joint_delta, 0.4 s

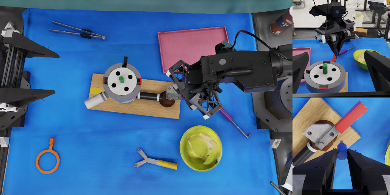R joints 1 2 21 0 69 143, -8 -123 128, 0 -2 -100, -78 -63 1, 12. L joints -1 -54 68 -2 -14 0, -6 179 303, -1 -100 -1, -100 1 3, 67. Camera -129 7 668, 21 -3 -98, 1 -100 3

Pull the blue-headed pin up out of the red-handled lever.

R557457560500486553488
